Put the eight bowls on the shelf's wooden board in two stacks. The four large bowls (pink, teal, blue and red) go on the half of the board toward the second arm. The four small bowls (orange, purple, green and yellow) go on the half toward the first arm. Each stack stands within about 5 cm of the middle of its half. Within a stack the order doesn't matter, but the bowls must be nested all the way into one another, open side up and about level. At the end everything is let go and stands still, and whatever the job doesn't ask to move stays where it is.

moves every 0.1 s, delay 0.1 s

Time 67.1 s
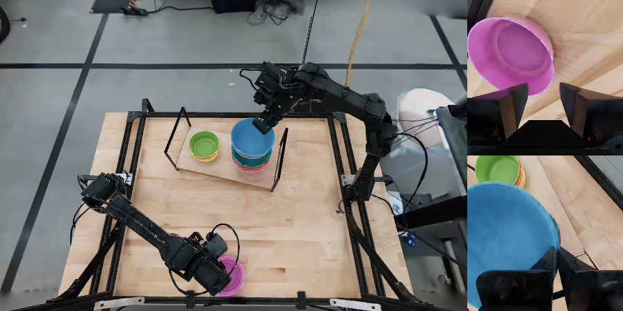C566 R529670355471595506565515574002 L485710247534594500438523575035

hold
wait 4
R500505499 L500505500
R501510499 L500511499
R501513498 L500514500
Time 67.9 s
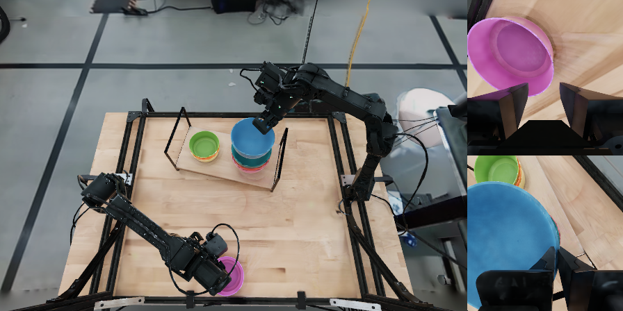C566 R529671355471595506565515574002 L485711247534594500438523575035

R501512499 L500515500
R500511499 L500514500500500500488
R501512499 L500514501500500500488
R501512500 L500509500500500500469
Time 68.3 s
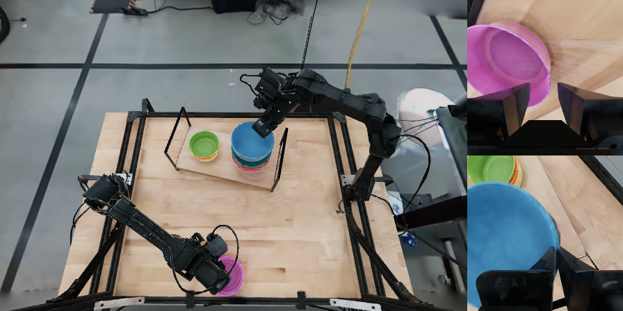C566 R530676355471595506565515575002 L485717247534594500438523575028

R500513499 L500506500500500500475
R500513499 L500503500500500500488
R500512499 L500502501
R500511500
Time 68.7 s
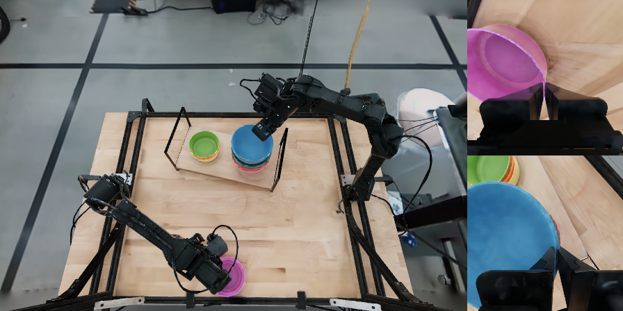C566 R530681354471595506565515575002 L485718247535594499438524575002

R500511500 L499502501
R500510500 L499496501
R501508499 L499491501
R501505499 L501491500
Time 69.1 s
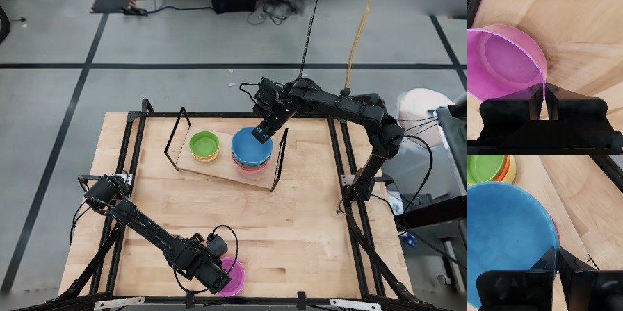C566 R530685354471595506565515575002 L485717247534594499438523575002

R500504500 L501492499
R500502500 L501491500
R500503500 L500490500
R500501500500500499534 L501493500
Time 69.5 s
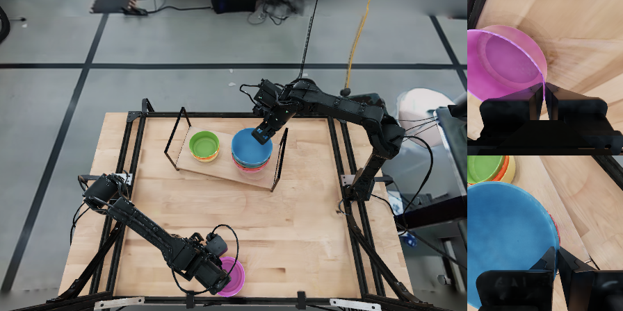C566 R530686354471595506565515575002 L485714247534594500438523575002

R500500499499500499534 L501497500
R500497500500500500525
R501495500500500500506
R500495499
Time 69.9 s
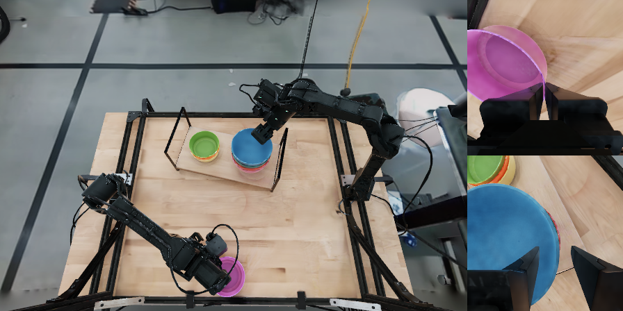C566 R530686354471595506565515575035 L485713247534594500438523575002

R500495499
R500495500
R500495500
R500496500
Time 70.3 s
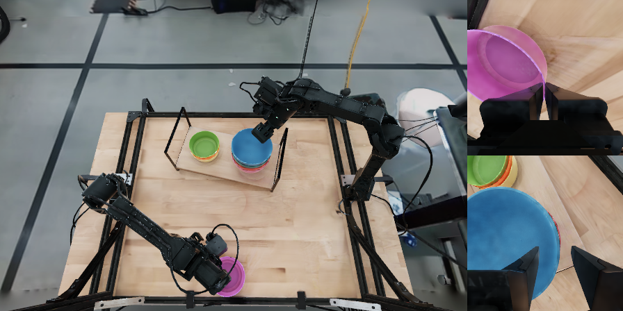C566 R530683354471595506565515575035 L485713247534594499438523575002

R500496500
R500497500
hold
R500499499
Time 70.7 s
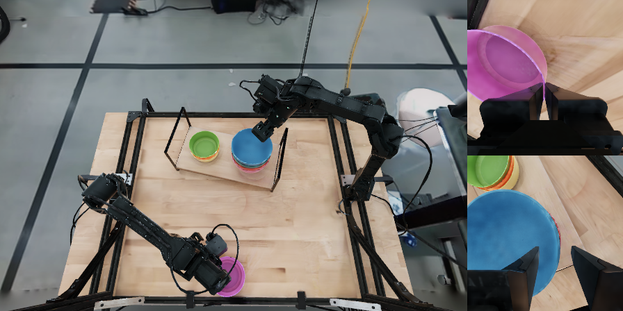C566 R529681354471595506565515575035 L485713247534594499438523575002

R501498500
R500496500
R500496500
R500496499
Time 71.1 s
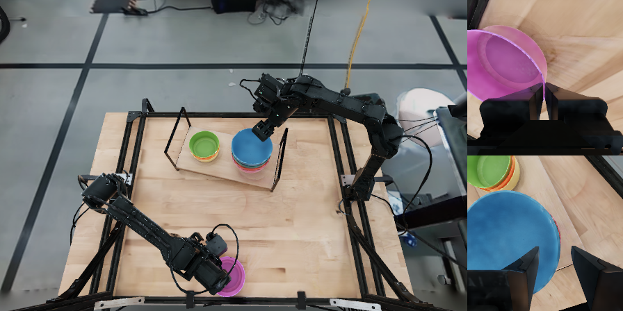C566 R530680354471595506565515575035 L485713247534594499438523575002

R501497499
R500497500
R500497500
hold
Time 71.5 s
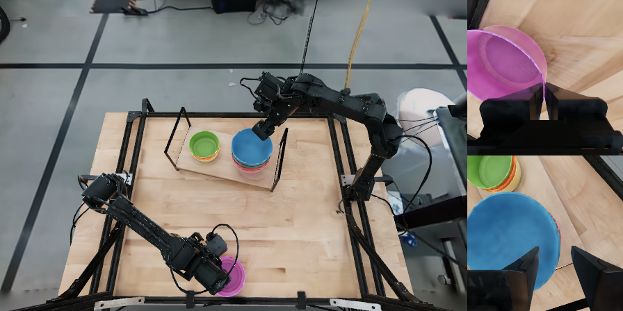C566 R530679354471595506565515575035 L485713247534594499438523575002

hold
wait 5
L502497509500496501499
L506487532500486502499
L509475564499472502499
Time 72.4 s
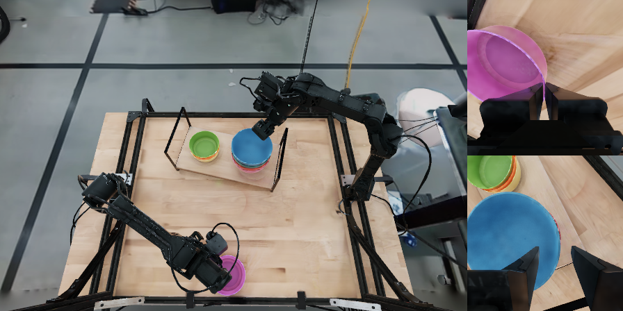C566 R530679354471596506565515575035 L486712250534594501434523572002

L504466590499460502499
L494461604499452502499
L481459607499449502499
L469461600499450501499
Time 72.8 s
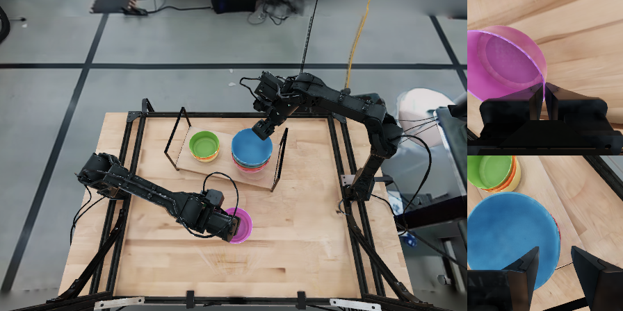C566 R530679354471596506565515575035 L486696291524595520403521516002

L462466586499455500499
L464473563500465500499
L475484537500478500499
L490494513500492500499
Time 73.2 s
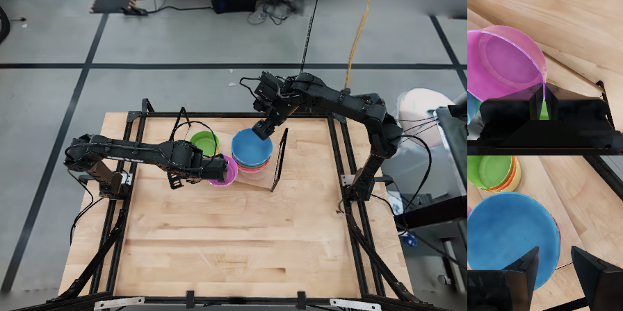C566 R530679354471596506565515575035 L474684318511595529408521467002

L498499502
hold
hold
hold
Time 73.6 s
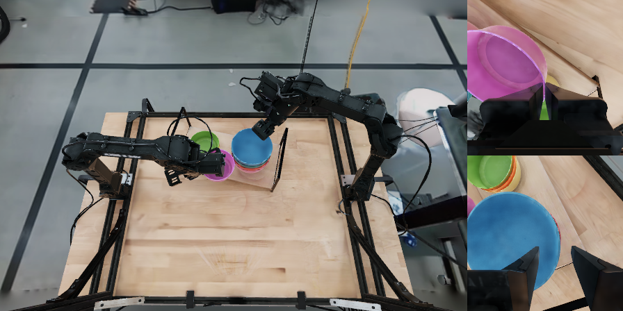C566 R530679354471596506565515575035 L474684318511595529408521466002

hold
L495502515501491500499
L484505548501470500499
L472507572502454500499
L472505561502460499499
L485503527501481500499
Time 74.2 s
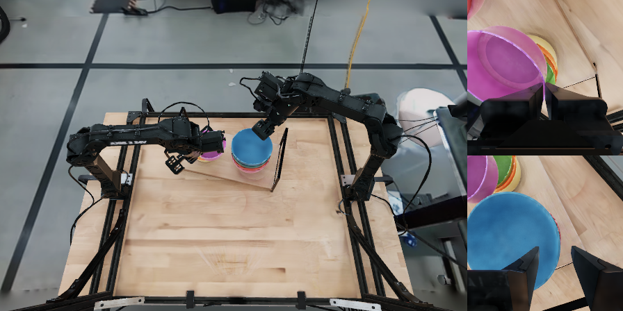C566 R530679354471596506565515575035 L467686337498594533430523432002

L497501505500496500499
hold
hold
hold
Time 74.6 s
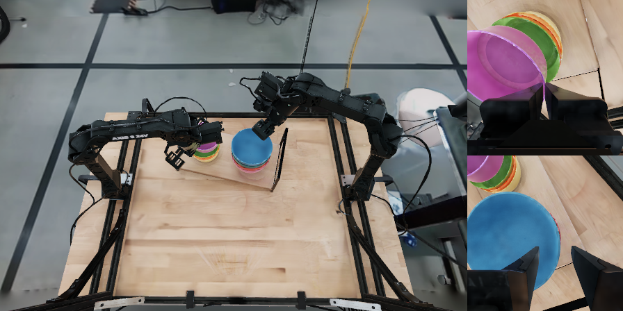C566 R530679354471596506565515575035 L465686341495594533437523425002

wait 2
L499504500
L497510499
L497513499
L498512499
L499511499
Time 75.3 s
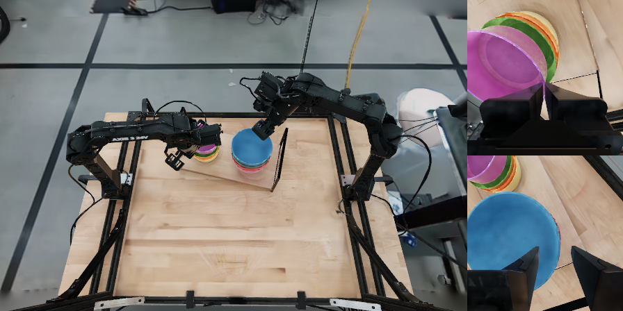C566 R530679354471596506565515575035 L464690341494594533437523425002

L500512500
L500512501
L500512500
L500507500
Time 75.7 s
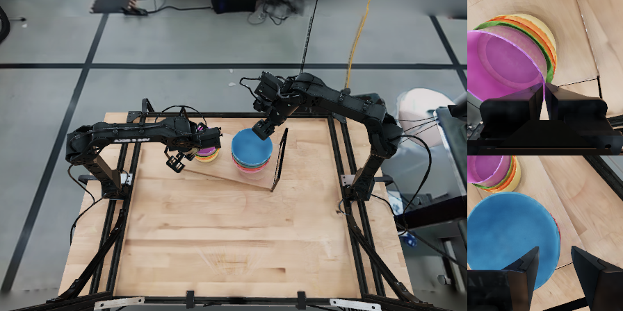C566 R530679354471596506565515575035 L464694341495594533437523425002

L500506500
L501506500
L500507500
L500504500
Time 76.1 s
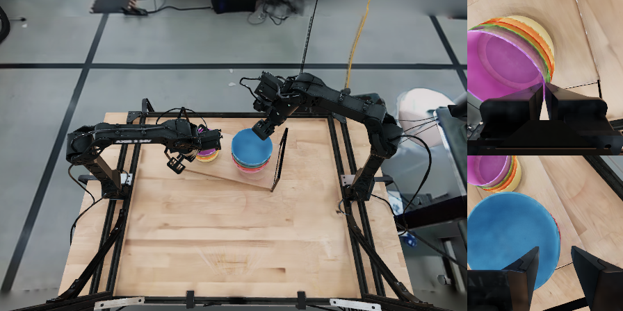C566 R530679354471596506565515575035 L464697341495594533437523425002

L500502500500500500535
L500500500500500500535
L500496500500500500526
L500493499500500500506
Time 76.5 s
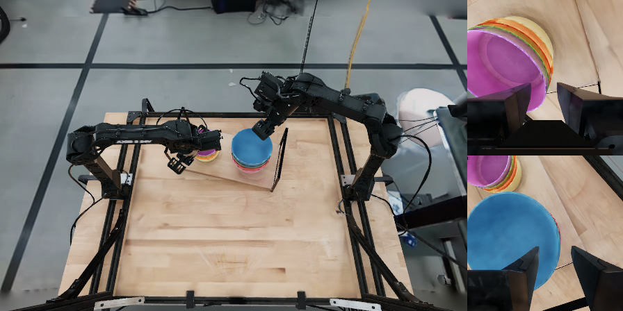C566 R530679354471596506565515575035 L464697341495594534438523425035

L500490499
L499487500
L500485500
L499486500
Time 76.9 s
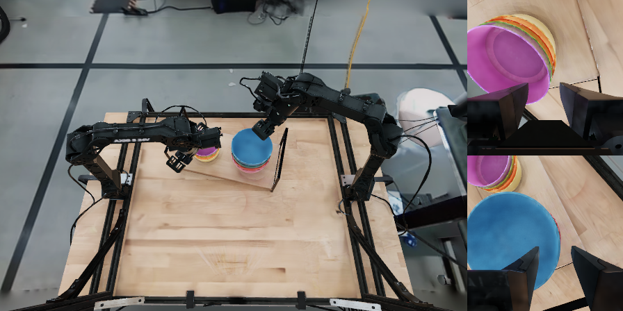C566 R530679354471596506565515575035 L464693341495594533438523425035

L500491500
L500497500
hold
hold
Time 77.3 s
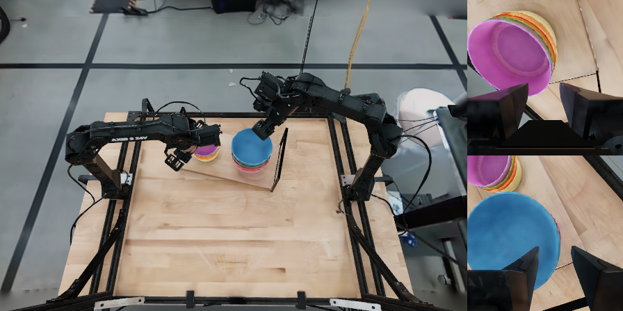C566 R530679354471596506565515575035 L464690341495594533437523425035

hold
L502495493500505498500
L509481477500516492500
L513466458501529485500
L511457447502536481500
L506459449502534481500
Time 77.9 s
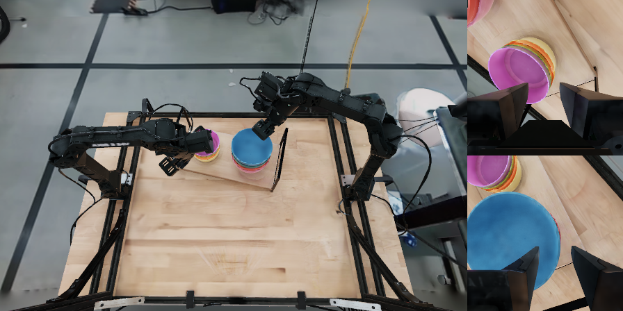C566 R530679354471596506565515575035 L467681330517593532424533444035

L501472465502524487500
L499488485501511494500
L500497497
hold
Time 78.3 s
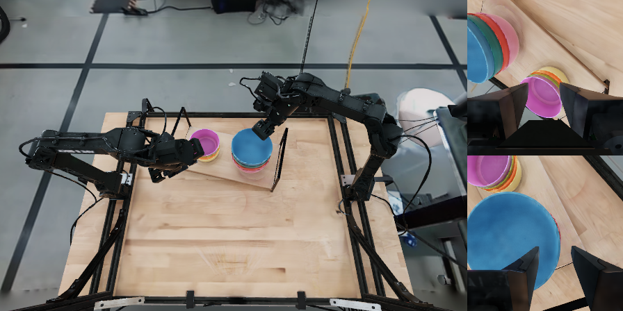C566 R530679354471596506565515575035 L467671318539588525417546468035

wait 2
R499497488501497501500
R498490458503488504500
R501482425506478508500
R510480406507472511500
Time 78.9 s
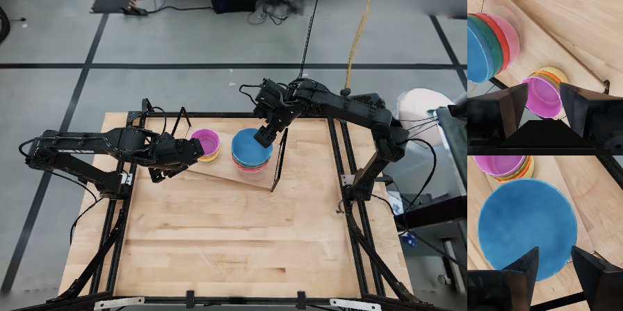C566 R529675339465594505552515584035 L467671318539588525417546467035

R522484406506471512500
R527490423504474511500
R521495453503483507500
R509498481501493503500
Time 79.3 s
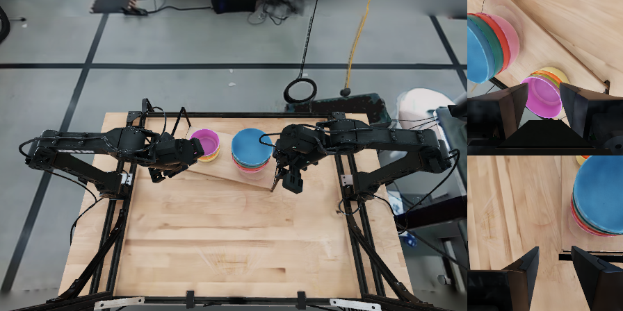C566 R537670310453588496520515597035 L467671318540588525418546467035

R502500497
hold
hold
hold
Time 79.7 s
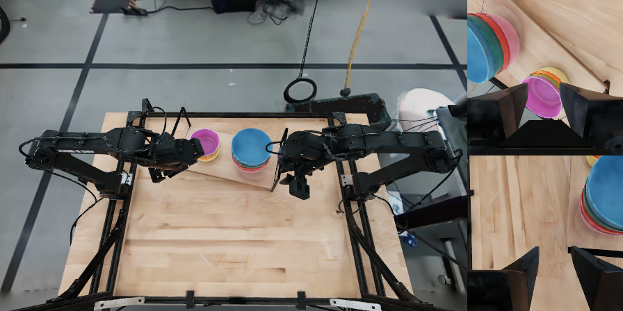C566 R538670307452587496517514598035 L467671318540588525418546467035

hold
hold
hold
hold
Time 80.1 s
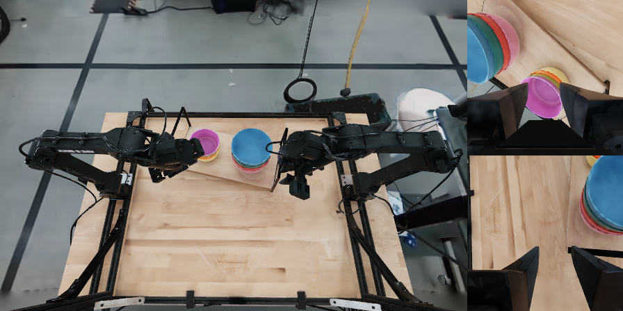C566 R538670307452587496516514598035 L467671318540588525418546467035

hold
hold
hold
hold
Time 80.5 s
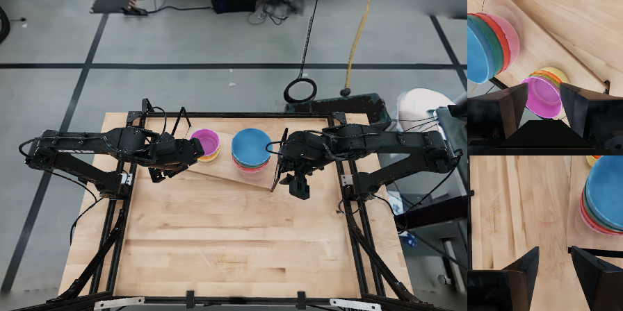C566 R538670307452587496516514598035 L467671318540588525418546467035

hold
hold
hold
hold
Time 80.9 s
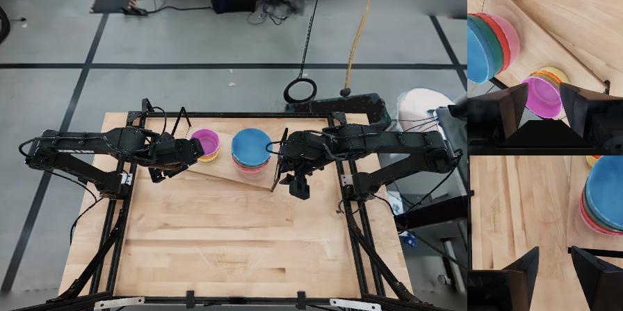C566 R538670307452587496516514598035 L467671318540588525418546467035

done
